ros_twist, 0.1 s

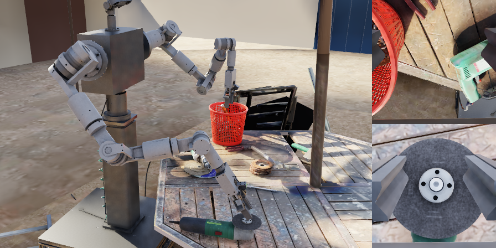R 681 -325 125, 53 12 -84, 18 -98 -3, 48. L 398 460 287, -1 -3 -100, -2 -100 3, 74. Camera 901 -1614 948, -32 88 -34, 94 34 0

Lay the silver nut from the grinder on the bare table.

right_twist: {linear: {x: -0.008, y: -0.001, z: -0.012}, angular: {x: 0.00, y: 0.00, z: 0.00}}
right_gripper: {position: 0.049}
left_twist: {linear: {x: 0.000, y: 0.000, z: 0.000}, angular: {x: 0.00, y: 0.00, z: 0.00}}
left_gripper: {position: 0.074}
